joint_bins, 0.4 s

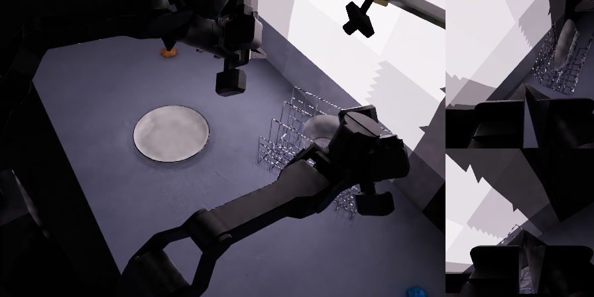R joints 6 134 115 -3 0 47, 674 -183 178, 92 9 -37, -20 -71 -67, 0. L joints -16 124 125 -37 -4 37, 587 94 250, 80 -16 -58, -51 -68 -53, 0. Camera 159 -441 791, 34 54 -77, 84 -54 0

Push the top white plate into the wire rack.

129 135 138 124 127 127 0 128 128 128 128 128 128 0
